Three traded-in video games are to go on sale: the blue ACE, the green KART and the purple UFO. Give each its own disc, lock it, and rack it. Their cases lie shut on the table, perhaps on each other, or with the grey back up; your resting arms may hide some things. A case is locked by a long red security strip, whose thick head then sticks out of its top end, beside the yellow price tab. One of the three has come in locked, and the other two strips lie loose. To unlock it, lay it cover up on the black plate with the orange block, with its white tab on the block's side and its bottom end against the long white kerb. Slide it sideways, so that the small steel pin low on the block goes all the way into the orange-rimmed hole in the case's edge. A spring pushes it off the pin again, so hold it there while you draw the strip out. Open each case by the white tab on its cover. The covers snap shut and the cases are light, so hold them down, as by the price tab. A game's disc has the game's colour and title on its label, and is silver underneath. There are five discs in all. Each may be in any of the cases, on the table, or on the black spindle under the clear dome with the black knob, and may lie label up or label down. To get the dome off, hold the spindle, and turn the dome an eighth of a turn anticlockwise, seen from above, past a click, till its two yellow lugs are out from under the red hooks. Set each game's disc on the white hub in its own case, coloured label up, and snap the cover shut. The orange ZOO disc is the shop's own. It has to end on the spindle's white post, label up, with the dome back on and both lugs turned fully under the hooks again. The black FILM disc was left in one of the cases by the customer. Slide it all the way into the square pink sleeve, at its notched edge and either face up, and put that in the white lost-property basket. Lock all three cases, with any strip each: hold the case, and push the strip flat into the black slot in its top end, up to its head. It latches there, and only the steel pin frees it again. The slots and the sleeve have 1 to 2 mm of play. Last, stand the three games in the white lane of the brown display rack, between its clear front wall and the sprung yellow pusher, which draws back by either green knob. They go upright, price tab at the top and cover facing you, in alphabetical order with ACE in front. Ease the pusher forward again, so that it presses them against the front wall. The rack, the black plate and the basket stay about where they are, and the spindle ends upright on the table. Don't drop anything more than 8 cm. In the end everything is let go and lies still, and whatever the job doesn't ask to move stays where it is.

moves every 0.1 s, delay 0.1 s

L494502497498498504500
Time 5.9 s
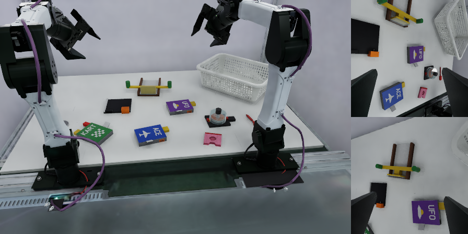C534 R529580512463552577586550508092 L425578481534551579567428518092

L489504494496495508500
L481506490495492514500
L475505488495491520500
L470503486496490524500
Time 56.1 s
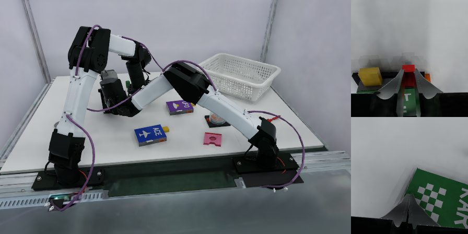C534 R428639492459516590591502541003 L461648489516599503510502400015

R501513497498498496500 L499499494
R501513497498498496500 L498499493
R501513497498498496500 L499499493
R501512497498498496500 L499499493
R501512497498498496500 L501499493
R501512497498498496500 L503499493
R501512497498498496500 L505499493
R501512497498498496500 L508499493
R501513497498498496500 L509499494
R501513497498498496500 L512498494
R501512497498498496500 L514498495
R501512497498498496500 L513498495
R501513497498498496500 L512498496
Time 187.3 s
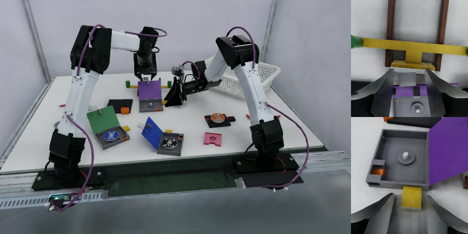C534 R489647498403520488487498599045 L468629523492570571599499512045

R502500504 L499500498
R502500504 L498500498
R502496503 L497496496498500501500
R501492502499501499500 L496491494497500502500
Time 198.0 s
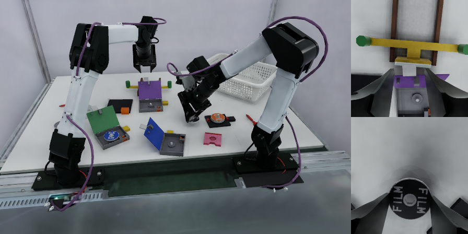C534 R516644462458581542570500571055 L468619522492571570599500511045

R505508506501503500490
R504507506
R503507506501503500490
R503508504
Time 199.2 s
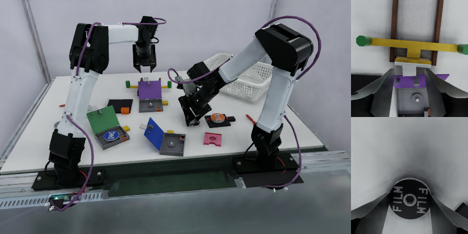C534 R517649463460581543572499569055 L468619522492571570599500511045

hold
hold
hold
hold
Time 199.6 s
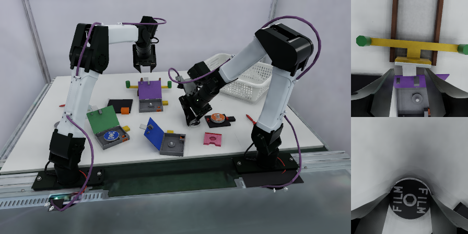C534 R517649463460581543573499569055 L468619522492571570599500511045

hold
R500500500500499500515
R500500499500499500515
R500500499500499500515
hold
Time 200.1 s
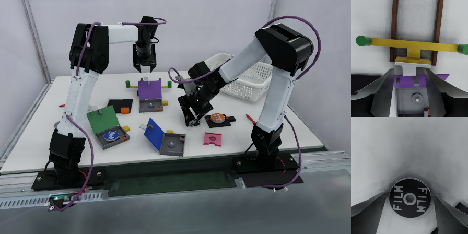C534 R518649463460581544573499569068 L468619522492571570599500511045

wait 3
R502494496498500498500
R505488493496500497500
R508477490494502497500
R509466489492505497500
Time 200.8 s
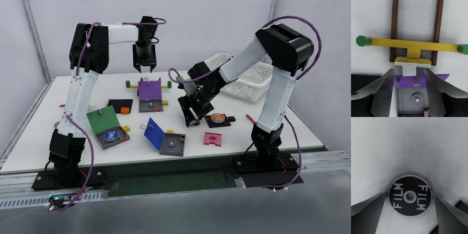C534 R519649462461582542573499569069 L468619522492571570599500511045

R508460489490510499506
R510461487488515499506
R515471482485519498507
R519479479483522497500
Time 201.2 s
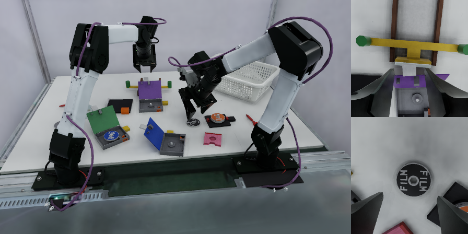C534 R520639460464585539578504563074 L468619522492571570599500511045

R521484479483523496505
R521484480484524496500
R520486481485525496506
R519487481486525496500
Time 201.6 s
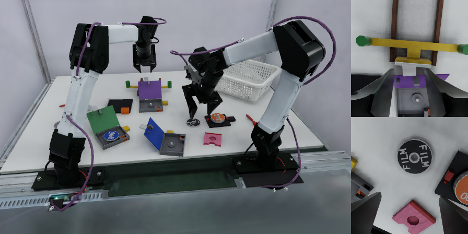C534 R524636455474591531588510546080 L468619522492571570599500511045

R519489481486526495500
R519491481487526495500
R519493482488526494500
R520496483488526493500
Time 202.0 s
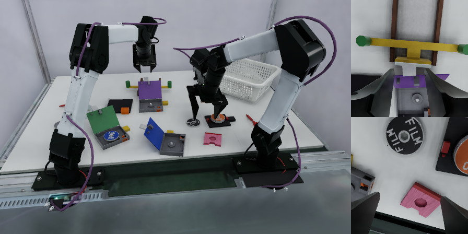C534 R529636449483596523596511524083 L468619522492571570599500511045

R519500483489526493500
R519503484489525492500
R518508485490522492500
R518512485491518492500
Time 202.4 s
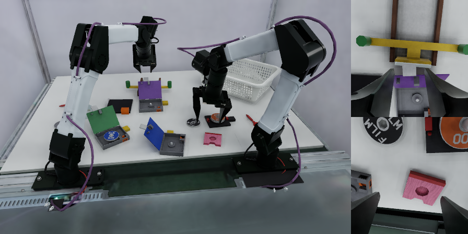C534 R532637446490598517600509501083 L468619522492571570599500511045

R517515485492514492500
R516513486493511492500
R514511489494508493500
R512510492496506494500
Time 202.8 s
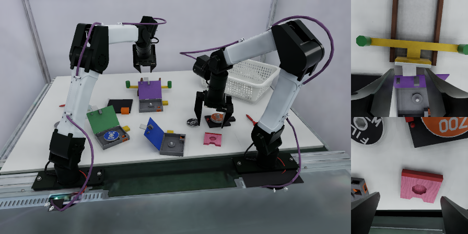C534 R534640443495599512599506489083 L468619522492571570599500511045

R512511492496504494500
R511512493496504494500
R509511495497503495500
R509509496498503495500
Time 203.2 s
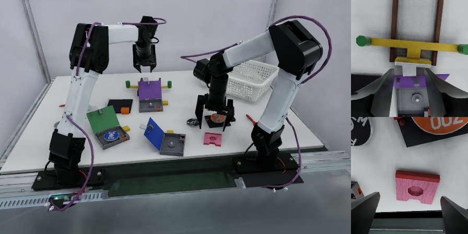C534 R536643442497600510599504486083 L468619522492571570599500511045

R508506496498503496500
R507503497498502496500
R507502497498502496500
R508502496498502496500
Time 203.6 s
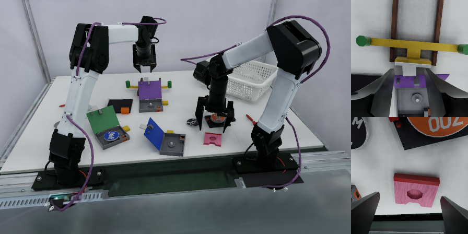C534 R536644442498600509599504485083 L468619522492571570599500511045

R508502496498502496500
R507501496498502496500
R507501496498501496500
R506501496498501497500
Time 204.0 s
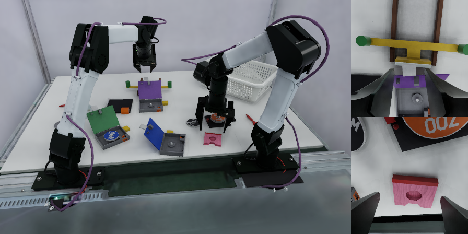C534 R536645442499600509599502483083 L468619522492571570599500511045

R504500497
R502499498
hold
hold
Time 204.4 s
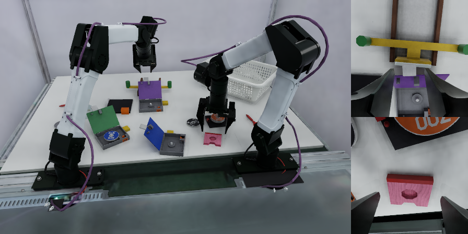C534 R538645441502600508598500483083 L468619522492571570599500511045

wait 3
R497504501
R496508502501499501500
R495511502
R495512502
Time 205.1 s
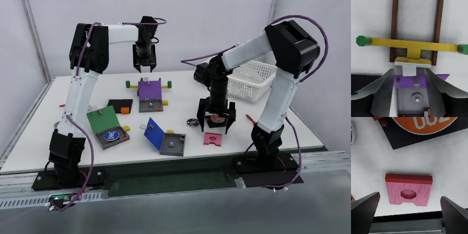C534 R538646440502600507598499482083 L468619522492571570599500511045

R495511502
R495511502502499502500
R496511502
R496511501
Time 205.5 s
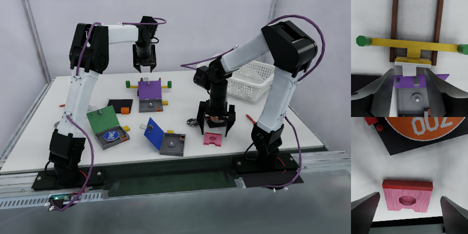C534 R538649440503600507598499482083 L468619522492571570599500511045

R495508502
R495505503
R495503503
R495502502
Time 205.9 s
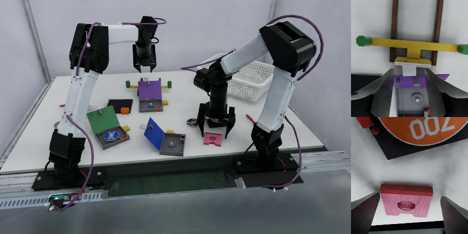C534 R538650440502600507598499482083 L468619522492571570599500511045

R496502501
R496502501
R497502501
R498502501
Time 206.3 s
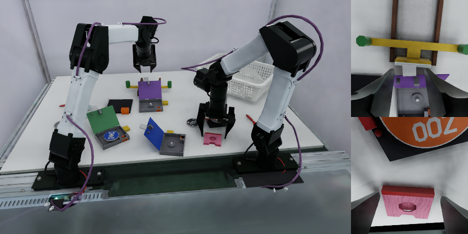C534 R538651441502600508598500482083 L468619522492571570599500511045

R498501501
hold
hold
R499500500499500500460
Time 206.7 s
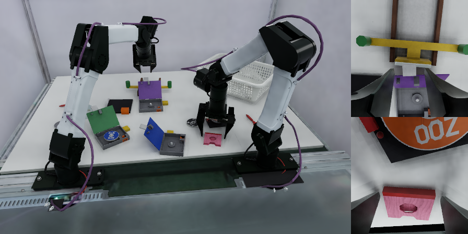C534 R538651441501600508598500482083 L468619522492571570599500511045

R499501500499500500460
R498500500499500501460
R498500500500500501460
R498500500500500501460
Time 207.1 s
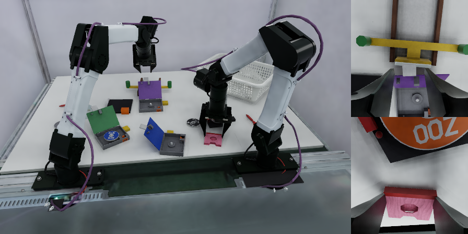C534 R538651441502600508598500482062 L468619522492571570599500511045

R498500500500500501460
R501493497498500499490 L504495493501500501494
R504487494497500498490 L508490487502500502494
R504476496497500498490 L516488476505500502489
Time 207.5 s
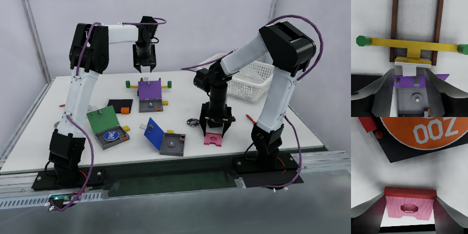C534 R538651441502600508598500482062 L468619522492571570599500511042

R503465498497500498490 L525484465508501502492
R501462500 L527479466510501500495
R499458507 L528476470512501499492
R498457510499498500490 L525481473512500498493
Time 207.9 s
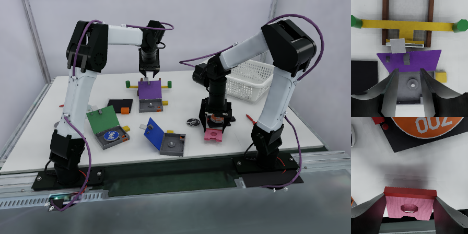C534 R537645441503600506598498482062 L475619512492569572600503508031

R497455515 L522491469511500499495
R495461523499497500490 L524497466510501500493
R495468527498497499490 L526497466510501499493
R495474527498497499490 L524494471510501498495
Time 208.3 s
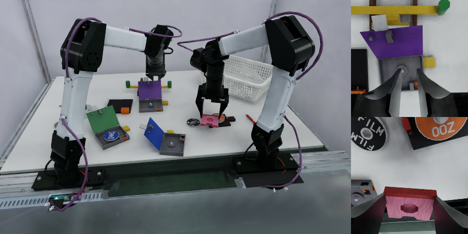C534 R534634449501600508598500483062 L482620501494565576600504504022

R493480530499496500490 L523493472511500497492
R492484533500496501490 L522495471511499497493
R491487537500496501490 L523497469511499497495
R495489526500497500490 L517495478509499497500
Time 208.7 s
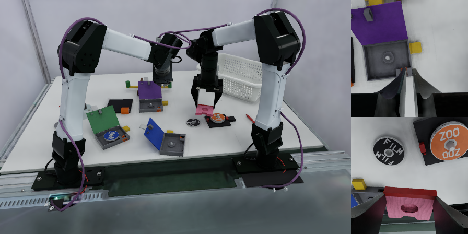C534 R530630460501600508599500484062 L490622491497560580600504501012

R494494526 L516496478509499497500
R493499527501497501490 L515497477510499497500
R490503536501497501490 L519500470510500497500
R493503532502498501490 L518499473509500497500
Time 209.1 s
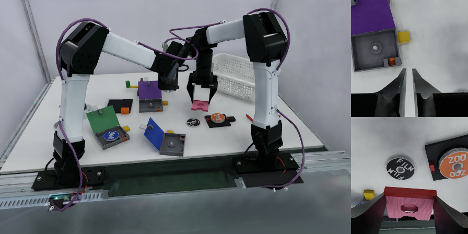C534 R527632469501600508599500485062 L495624484499556583600504499012

R492506530503498502490 L519500474509500496500
R492509527504498503490 L518501474509500495500
R491513530504498503490 L520505469510500496500
R492511528504498503490 L519503472508500496500
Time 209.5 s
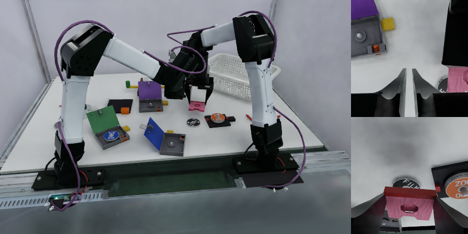C534 R525638476502600507599499485062 L502627475503551586600503495012

R494510523503499503490 L520505473509500496500
R496507517503499503490 L518511474508500496500
R496508514503499502490 L518520470508501497500
R497505512503499502490 L515521474506501499500
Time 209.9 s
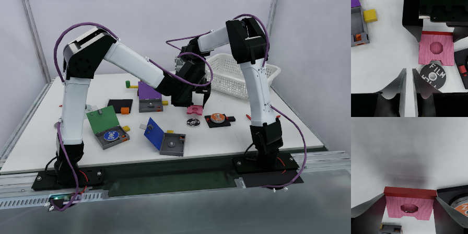C534 R523645481502600507599500485062 L510628466509544589600499491012

R499503508 L514524477505501500500
R501499505 L511522481504500500500
R503498503501498501490 L509523482504500500500
R504499500 L507523481503500501500
